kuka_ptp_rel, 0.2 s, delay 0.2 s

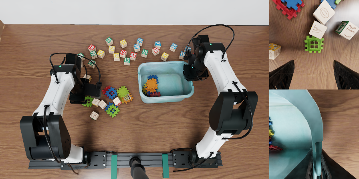R joints 1 112 91 -70 -1 -3, 364 -244 103, -2 1 -100, 6 -100 -1, 13. L joints 1 95 67 -63 0 94, 285 261 88, -1 0 -100, -100 3 1, 69. Camera 20 37 893, 35 -2 -94, -1 -100 2

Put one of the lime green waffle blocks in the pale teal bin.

R: GRIP(5.7)
L: PTP_REL {A1 -0.48, A2 1.42, A3 -4.41, A4 6.22, A5 -0.01, A6 -0.48}
L: GRIP(69.4)
